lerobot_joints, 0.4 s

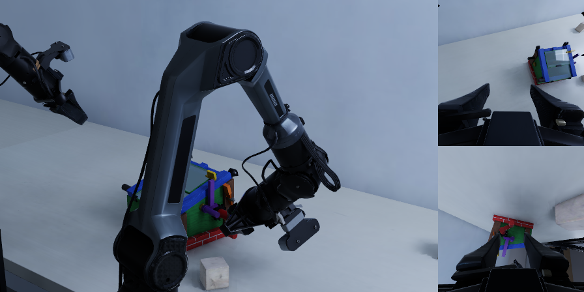R joints -12 107 -44 68 55 23, 313 -209 79, 23 72 -65, -97 11 -22, 48. L joints -12 66 -39 -16 28 21, 291 210 209, 62 -25 -74, -36 -93 1, 85. Camera -577 -894 577, 73 61 -31, 64 -77 0
{"right_j1.pos": -11.8, "right_j2.pos": 106.7, "right_j3.pos": -44.0, "right_j4.pos": 67.8, "right_j5.pos": 54.8, "right_j6.pos": 23.5, "right_grip.pos": 48, "left_j1.pos": -12.4, "left_j2.pos": 66.0, "left_j3.pos": -39.4, "left_j4.pos": -16.4, "left_j5.pos": 28.2, "left_j6.pos": 21.1, "left_grip.pos": 85}

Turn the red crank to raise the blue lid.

{"right_j1.pos": -12.1, "right_j2.pos": 107.6, "right_j3.pos": -43.3, "right_j4.pos": 69.3, "right_j5.pos": 55.6, "right_j6.pos": 25.6, "right_grip.pos": 48, "left_j1.pos": -12.4, "left_j2.pos": 66.0, "left_j3.pos": -39.4, "left_j4.pos": -16.4, "left_j5.pos": 28.2, "left_j6.pos": 21.1, "left_grip.pos": 85}
